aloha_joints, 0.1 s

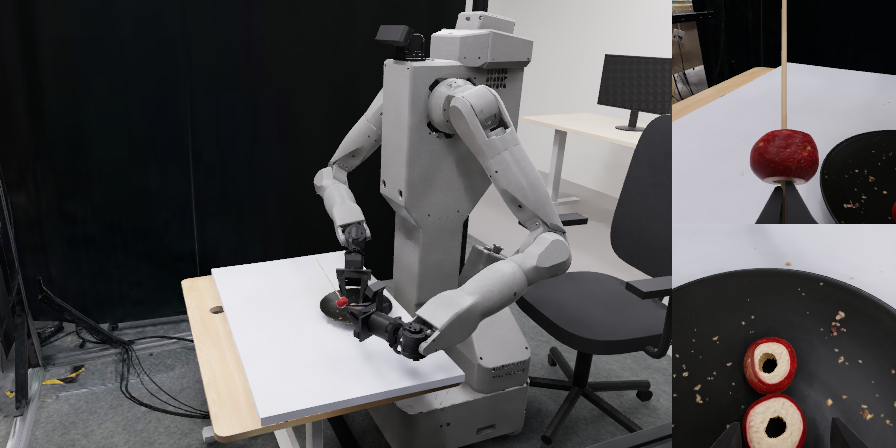R joints -32 -27 85 106 -44 -32 -17, 348 200 33, 32 70 -64, 91 -41 1, 40. L joints -20 35 11 -88 37 -16 75, 419 350 98, 43 -90 0, -90 -43 0, 1. Camera 872 1497 780, -32 -88 -34, -94 34 0
[-0.356, 0.604, 0.185, -1.530, 0.651, -0.285, 1.310, 0.02, -0.552, -0.479, 1.491, 1.855, -0.771, -0.552, -0.298, 0.45]

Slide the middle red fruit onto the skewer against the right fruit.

[-0.356, 0.604, 0.185, -1.530, 0.651, -0.285, 1.310, 0.00, -0.551, -0.468, 1.496, 1.842, -0.768, -0.554, -0.299, 0.39]
